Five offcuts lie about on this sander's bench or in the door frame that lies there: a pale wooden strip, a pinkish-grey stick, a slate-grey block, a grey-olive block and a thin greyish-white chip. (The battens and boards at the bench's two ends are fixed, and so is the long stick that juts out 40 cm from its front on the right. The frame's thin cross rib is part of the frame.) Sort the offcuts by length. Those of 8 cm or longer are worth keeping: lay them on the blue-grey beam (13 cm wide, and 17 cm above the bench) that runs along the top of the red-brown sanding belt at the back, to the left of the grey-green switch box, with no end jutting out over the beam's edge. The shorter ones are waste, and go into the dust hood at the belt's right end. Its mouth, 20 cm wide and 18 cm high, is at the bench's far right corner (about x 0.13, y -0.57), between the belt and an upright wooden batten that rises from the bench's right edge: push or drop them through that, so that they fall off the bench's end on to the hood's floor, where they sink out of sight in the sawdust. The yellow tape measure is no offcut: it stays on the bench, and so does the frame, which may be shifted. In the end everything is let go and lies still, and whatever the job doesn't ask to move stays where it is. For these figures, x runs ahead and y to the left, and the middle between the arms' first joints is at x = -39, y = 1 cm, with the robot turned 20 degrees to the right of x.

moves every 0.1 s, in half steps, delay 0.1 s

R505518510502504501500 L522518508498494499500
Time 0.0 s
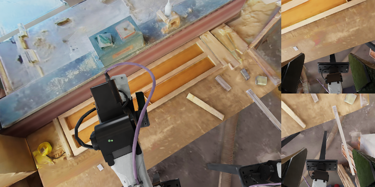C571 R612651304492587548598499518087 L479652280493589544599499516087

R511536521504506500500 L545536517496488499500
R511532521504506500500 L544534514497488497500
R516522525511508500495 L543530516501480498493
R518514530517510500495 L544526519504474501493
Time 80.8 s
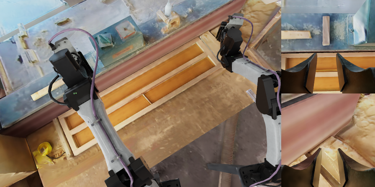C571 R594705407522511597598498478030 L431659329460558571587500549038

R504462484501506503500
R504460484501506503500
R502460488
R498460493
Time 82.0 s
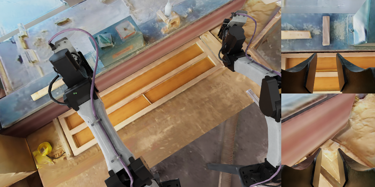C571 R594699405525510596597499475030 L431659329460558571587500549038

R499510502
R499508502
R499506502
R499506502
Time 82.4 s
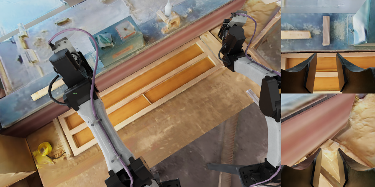C571 R594699405525510596597499475030 L431659329460558571587500549038

R499506502
R499506502
R499506502
R499506502
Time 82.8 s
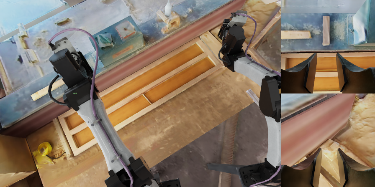C571 R594699405525510596597499475030 L431659329460558571587500549038

R499506502
R499506502
R499506502
R499506502
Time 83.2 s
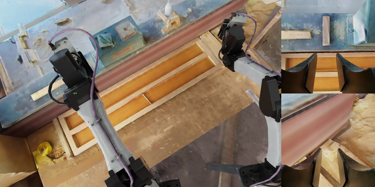C571 R594699405525510596597499475030 L431659329460558571587500549038

R499506502
done
